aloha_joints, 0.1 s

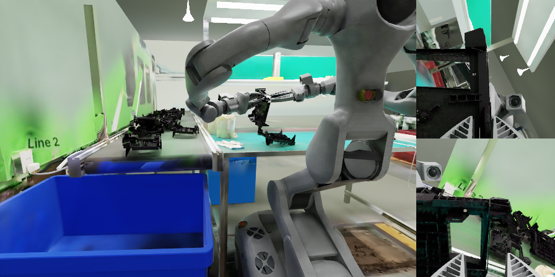R joints -70 -39 -18 -113 18 -5 58, 484 69 247, 18 96 -21, 90 -8 44, 39. L joints 128 61 -23 -107 -106 39 -54, 380 176 249, 45 -88 16, -40 -3 92, 17. Camera -617 553 242, 98 -11 -19, -12 -99 0
[2.241, 1.062, -0.401, -1.865, -1.848, 0.684, -0.951, 0.14, -1.226, -0.673, -0.316, -1.965, 0.318, -0.082, 1.009, 0.32]

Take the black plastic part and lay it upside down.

[2.238, 1.062, -0.402, -1.866, -1.845, 0.679, -0.953, 0.00, -1.226, -0.673, -0.316, -1.969, 0.320, -0.083, 1.007, 0.33]
